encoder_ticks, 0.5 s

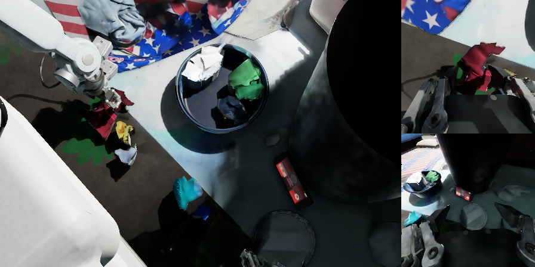R joints -121 48 42 113 33 -2 -6, 297 -338 223, 78 20 -60, 26 -96 2, 101. L joints 19 -33 75 -99 -131 3 -46, 246 260 49, 1 0 -100, 34 -94 1, 69. Camera 131 -250 1352, 18 20 -96, 73 -68 0
671,2598,2528,3338,2418,2022,1983,101,2262,1670,2900,921,555,2077,1529,69

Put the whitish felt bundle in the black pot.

671,2598,2528,3338,2418,2022,1983,101,2231,1719,2893,843,546,2085,1486,69
